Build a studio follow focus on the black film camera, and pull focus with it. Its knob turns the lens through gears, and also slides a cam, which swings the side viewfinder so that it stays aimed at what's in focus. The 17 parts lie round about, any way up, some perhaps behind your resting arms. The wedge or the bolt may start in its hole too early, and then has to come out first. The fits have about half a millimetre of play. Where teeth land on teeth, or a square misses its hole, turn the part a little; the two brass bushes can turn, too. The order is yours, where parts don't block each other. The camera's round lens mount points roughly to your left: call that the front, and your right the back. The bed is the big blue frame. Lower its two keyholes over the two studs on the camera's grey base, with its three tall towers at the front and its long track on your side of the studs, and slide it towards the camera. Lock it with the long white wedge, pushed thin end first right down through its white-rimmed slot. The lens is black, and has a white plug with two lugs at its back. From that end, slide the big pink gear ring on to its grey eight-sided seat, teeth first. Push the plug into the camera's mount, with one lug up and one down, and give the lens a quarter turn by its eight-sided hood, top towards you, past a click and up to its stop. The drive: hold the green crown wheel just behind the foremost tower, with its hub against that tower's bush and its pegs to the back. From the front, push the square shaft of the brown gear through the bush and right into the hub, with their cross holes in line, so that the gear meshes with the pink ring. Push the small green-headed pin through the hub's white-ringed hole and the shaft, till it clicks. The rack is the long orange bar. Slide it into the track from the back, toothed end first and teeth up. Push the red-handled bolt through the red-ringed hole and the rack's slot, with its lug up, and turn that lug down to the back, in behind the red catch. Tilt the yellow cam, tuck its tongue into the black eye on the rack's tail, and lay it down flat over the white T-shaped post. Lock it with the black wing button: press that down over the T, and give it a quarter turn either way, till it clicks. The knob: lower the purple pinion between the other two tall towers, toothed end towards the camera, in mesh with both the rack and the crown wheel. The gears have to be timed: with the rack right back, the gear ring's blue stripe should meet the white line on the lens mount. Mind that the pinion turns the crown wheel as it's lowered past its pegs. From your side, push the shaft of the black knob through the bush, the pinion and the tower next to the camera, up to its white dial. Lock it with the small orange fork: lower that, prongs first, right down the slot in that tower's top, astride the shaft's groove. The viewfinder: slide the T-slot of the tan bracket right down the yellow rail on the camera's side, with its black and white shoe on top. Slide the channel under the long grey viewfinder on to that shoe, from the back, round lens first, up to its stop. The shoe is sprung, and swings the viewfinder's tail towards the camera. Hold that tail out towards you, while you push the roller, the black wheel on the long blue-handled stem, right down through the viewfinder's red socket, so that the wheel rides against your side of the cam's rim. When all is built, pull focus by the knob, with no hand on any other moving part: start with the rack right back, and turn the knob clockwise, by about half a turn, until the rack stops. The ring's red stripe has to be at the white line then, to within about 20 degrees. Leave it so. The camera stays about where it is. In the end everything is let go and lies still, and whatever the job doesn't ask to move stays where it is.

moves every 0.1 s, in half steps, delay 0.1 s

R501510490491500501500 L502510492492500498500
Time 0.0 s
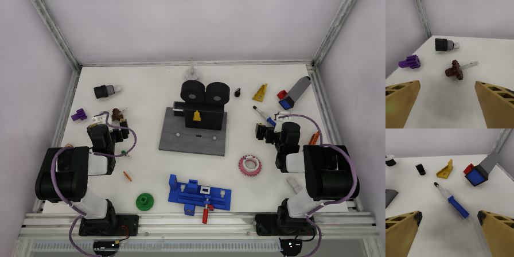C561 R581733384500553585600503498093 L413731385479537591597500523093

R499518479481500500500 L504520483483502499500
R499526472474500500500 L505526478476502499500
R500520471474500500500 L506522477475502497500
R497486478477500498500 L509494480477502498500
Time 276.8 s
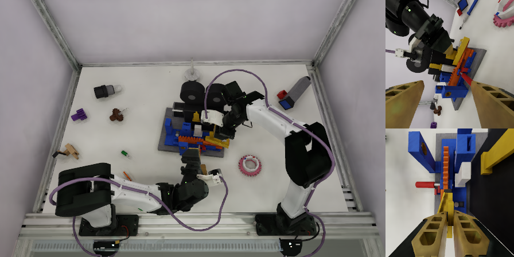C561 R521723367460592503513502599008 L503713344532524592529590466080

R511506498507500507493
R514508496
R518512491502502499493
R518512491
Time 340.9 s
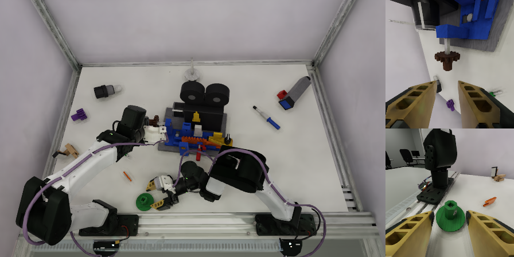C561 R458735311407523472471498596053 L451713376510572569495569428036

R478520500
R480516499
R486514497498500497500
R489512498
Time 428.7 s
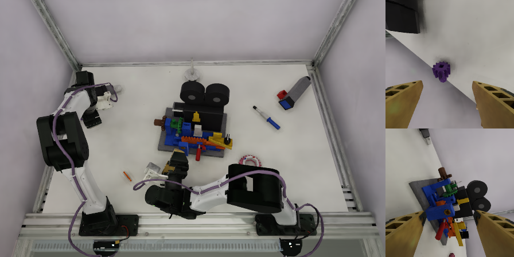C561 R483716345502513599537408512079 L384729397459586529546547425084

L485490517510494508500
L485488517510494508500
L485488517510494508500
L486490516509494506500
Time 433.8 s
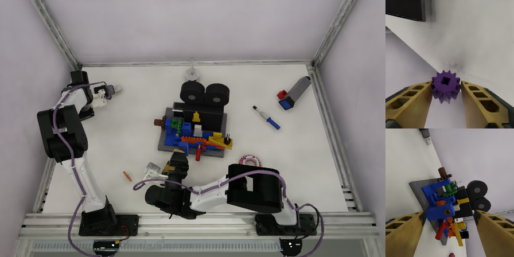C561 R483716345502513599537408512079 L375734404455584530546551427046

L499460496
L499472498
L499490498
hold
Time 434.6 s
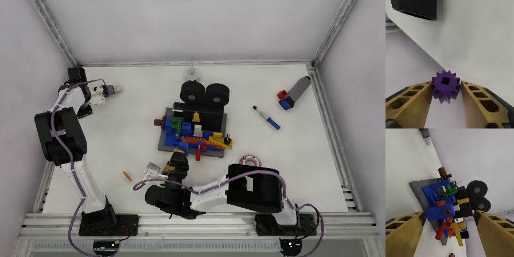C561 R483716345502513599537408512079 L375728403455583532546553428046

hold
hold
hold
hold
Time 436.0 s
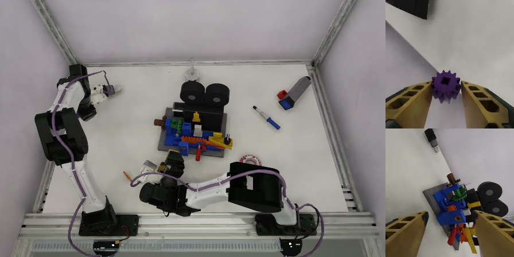C561 R477718345493527596549417526071 L383727396465592519566539435046

R460456512465500549495 L598488446482468447490
R462452508465502549500 L598486446481468445490
R467452505464502547500 L601484446481466445490
R473452503464504547500 L604482447481466445490
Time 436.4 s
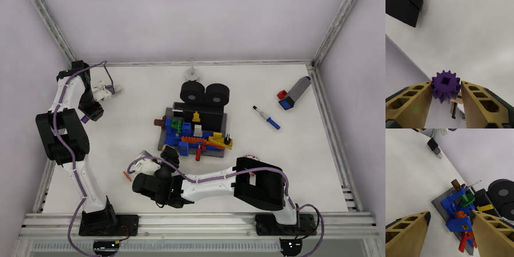C561 R471715347487540591565434538065 L394724390481598511581522445046

R478452503463506546500 L604480447481466445490
R479448501463508546500 L607476447480468444490
R482444498462510544500 L605470449483468444490
R483440496463512546500 L604464451483466444490
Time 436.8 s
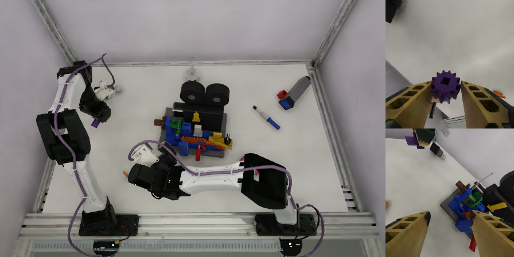C561 R468712347481552583577455546065 L405724384501600503591501458046

R486436497461514547500 L606460450485466443490
R481438503465516549500 L608460449483466444490
R473442510469518551500 L608462446482466443490
R467456515471520550500 L609468441478468440490
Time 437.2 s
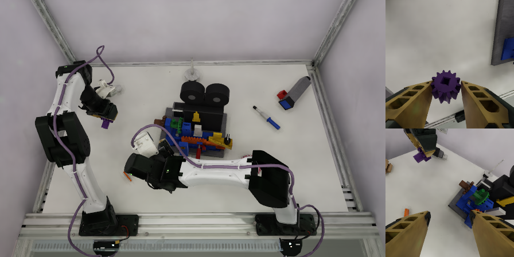C561 R465706348476562575587479545065 L417719380520598503594481473046

R462468518471520550500 L610472438477468439490
R459482522472520545500 L607470440477468439490
R457498526471520540500 L609468444477466439490
R461510525478516529500 L606462450480466439490
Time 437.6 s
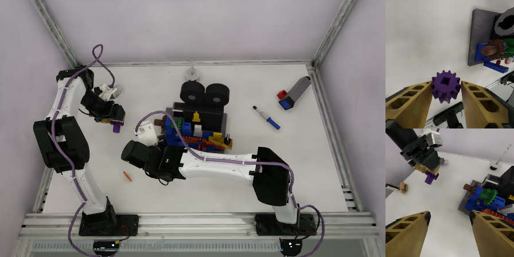C561 R461700350468564570593507536065 L429717373540592501591460489046

R470514520484510520500 L603462457481468441490
R478512514490506511500 L582468473487476451490
R482504509495502508500 L571472478491478456490
R482502509 L563476480491482461490
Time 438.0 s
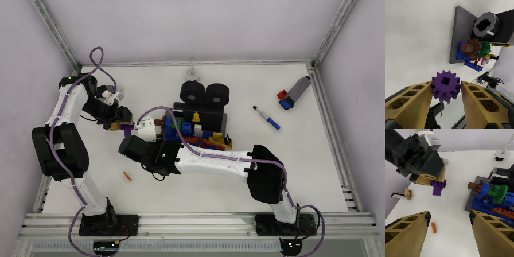C561 R458701352466566567594518530065 L440713367556583502582444505046

R484504508 L561478477491484461490
R484502508 L558476479493486464490
R487502509 L548478483494490468490
R488502508 L542482484494494473490
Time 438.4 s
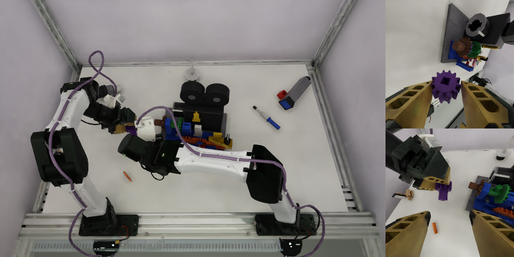C561 R458701353466566567594519530065 L446712364564577504576436513046

R492502505 L537484483495496477490
R492498503 L537488476493498478490
R494496502 L536488472493498478490
R496494501 L536488474496500479490
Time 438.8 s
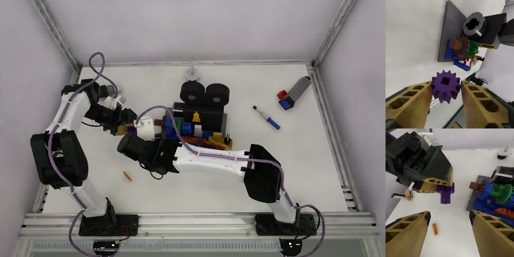C561 R457702353466567566594519529065 L448711363566575504574434515046

R496494501 L532488479496500479490
R496496501 L529488486497500481490
R496496501 L527488487497500481490
L526488488497500481490
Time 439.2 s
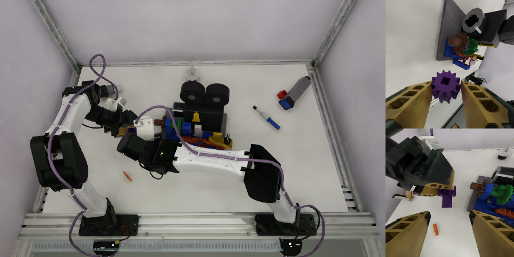C561 R457702353465566566594520529065 L449711361567574504573434516046

L526488488495500482490
L526488488497500481490
L524488489496500483490
L519488492498500487490
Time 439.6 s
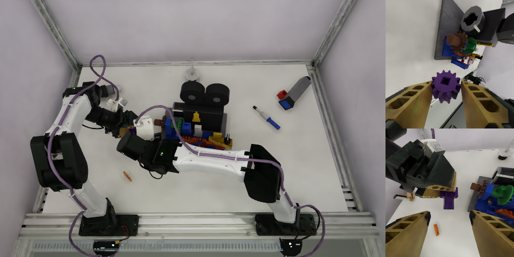C561 R456702353465566566593520530065 L450711360569572504571431517046

L512490497499500491490
L506494498
hold
hold
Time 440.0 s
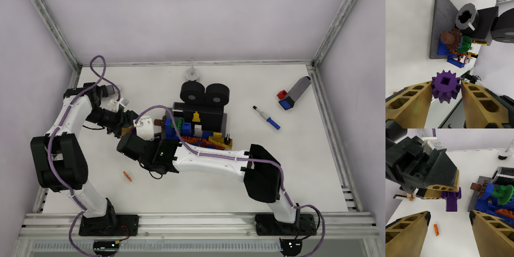C561 R456702353465566566593520530065 L452710360573569504567428516046

hold
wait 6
R497500507
R491502515503498501500
R489512524
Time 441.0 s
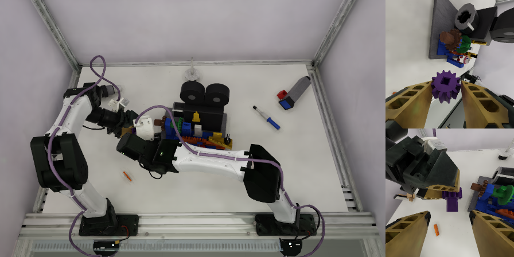C561 R456702354465566567593520530065 L453710360573568504567428516046

R492522532
R493518526
R491516523
R489512517
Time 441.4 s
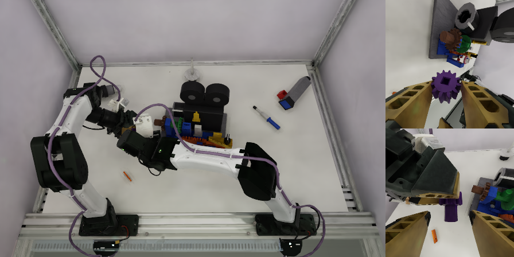C561 R455705358465565567594520529065 L453709360573568503567428517046

R489510517
R493508514
R493506514502498499500
R493506514
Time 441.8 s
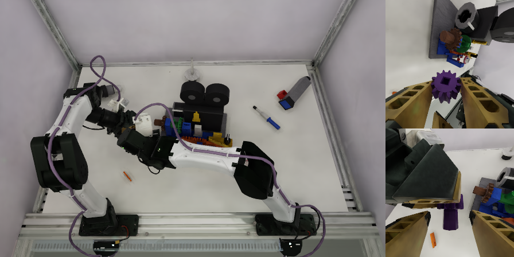C561 R454707360465565567594520529065 L453709360573568503567428517046

R490508514
R495510515
R497510514499500498500
R497504509
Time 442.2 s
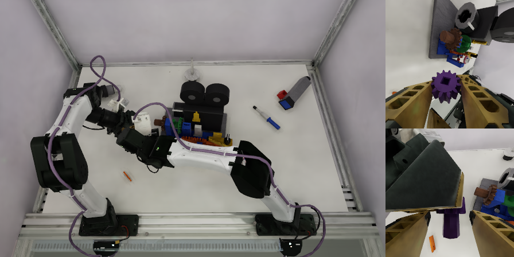C561 R453708362466565567594519529065 L453709360573568503567428517046

R499502506
hold
R503504501
R503506501
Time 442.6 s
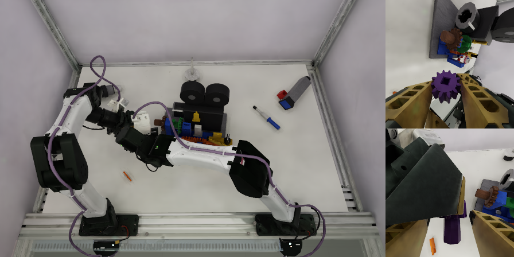C561 R452708362465565568594520529065 L453710359573569503567428517046

R503504501
R503504501499498498460
R504504499499500498460
R504504499499500498460
R503502501500500500460
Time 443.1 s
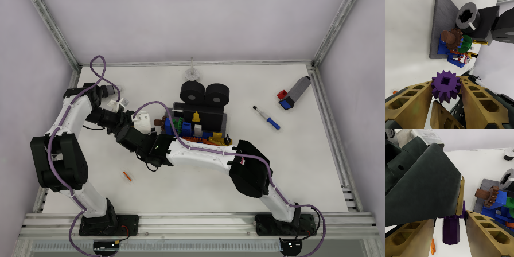C561 R452708363465565567594519529046 L452710359572569503568428517046

R502502499500500500460
R502502499500500500460
hold
hold
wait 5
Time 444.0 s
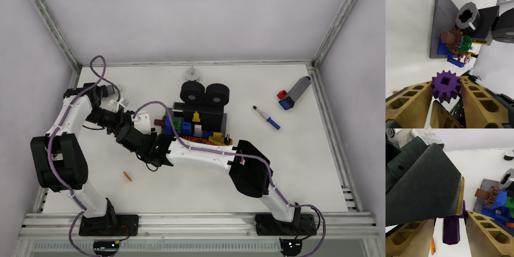C561 R452708363465565567594520529046 L452710359572569503568428517046

hold
hold
hold
hold
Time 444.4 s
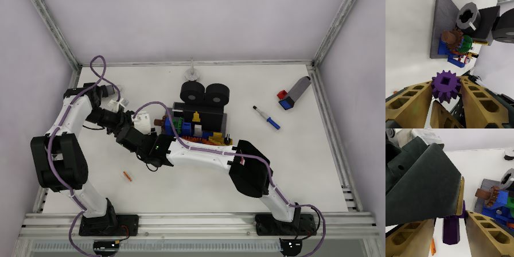C561 R452709363465565567594520529046 L452710360572569503568429517046

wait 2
L503498501502500499514
L500498500502500499514
L500498500502500499513
R500494500
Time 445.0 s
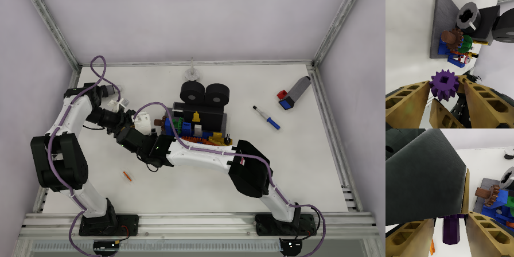C561 R453710362466566567594519529046 L452710359572569503568429517058

R498490501
R499490503
R498490501 L496494493499502498500
R498490501 L493490485497504499500
R499490503 L481478481494504499500
R498490501 L469466482494506499500
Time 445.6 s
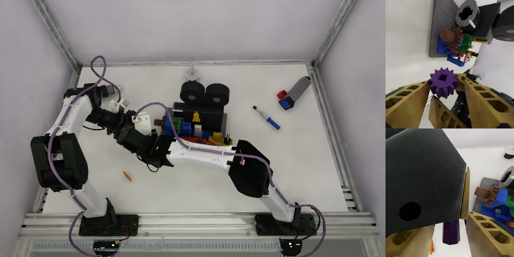C561 R453710362466566567594519529046 L453709358573569501567428517058

R498490501 L452450493498502501500
R498490501 L443446501
R498490501 L453462502499500503500
R498490501 L466478498499500503500
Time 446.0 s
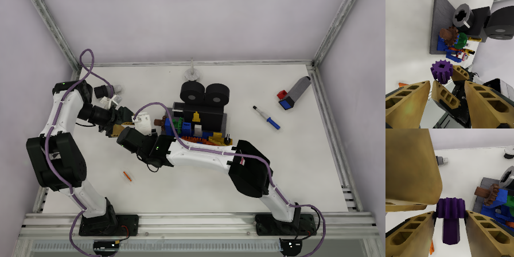C561 R453710362466566567594519529046 L447702358574568502567427516058

R498490501 L475492497
R498490501 L476492504499500506500
R498492501 L473492510502498506500
R498492501 L477494508
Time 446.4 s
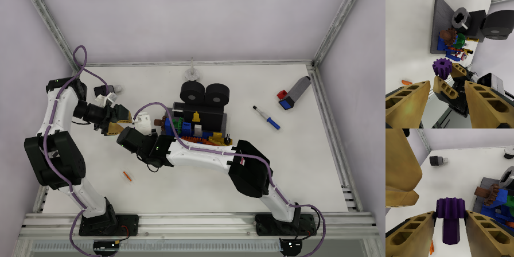C561 R453710362466566567594519529046 L445700359574567502566427516058

R498492501 L479498504
R499492503 L482500502
R499494503 L482502502
L483502504
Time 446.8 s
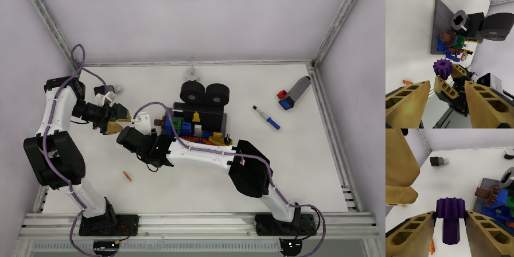C561 R453709362465566567594519529046 L444699359574567503566427516058

L483502504
L485502503
L490504499
L496502498
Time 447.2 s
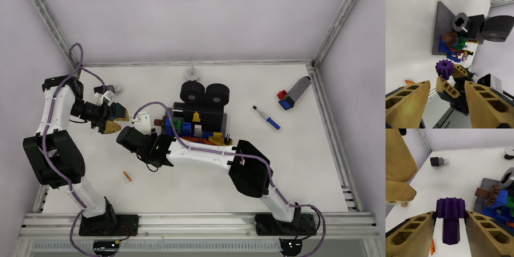C561 R453709362465566567594519529046 L442699360573568504567428516058

hold
hold
hold
hold
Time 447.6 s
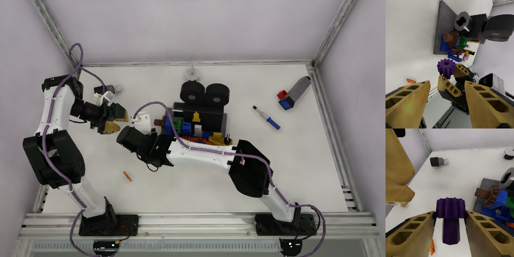C561 R453709363465566567594519529046 L442700359572569503568429517058

R517498501497506502490 L499504510516506502500
R534496502493514504490 L499506517530510506500
R562492503492522505490 L504508517542514509511
R588488503488528508490 L506508513549516509511
R589496502490528507490 L509504506547516510506
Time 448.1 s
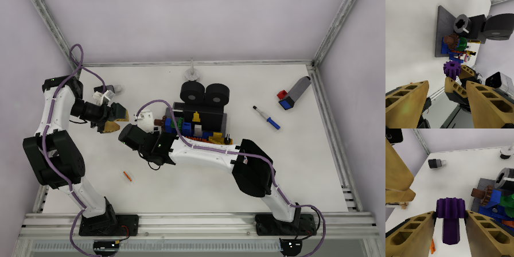C561 R456707363467566567594522525046 L441701361571570506569429508066

R594502501489530505490 L510498505548518512508
R596510497489530505490 L514498507548518512507
R597516494489530502490 L518502505547518510500
R602514498491532508490 L518502505550520511500
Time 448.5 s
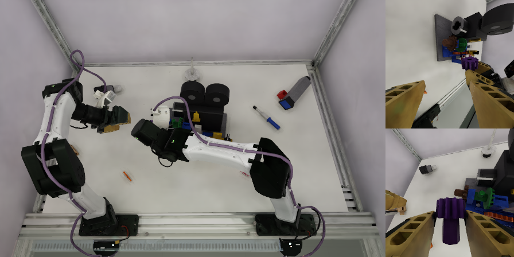C561 R469703364472567569596527512046 L441702361569571513572431491076

R600508504493532514490 L519502507555522512500
R580512503494526513490 L515498509549518509500
R573520510496526512490 L515498509550518511500
R570534516496526512490 L515496512553520511500
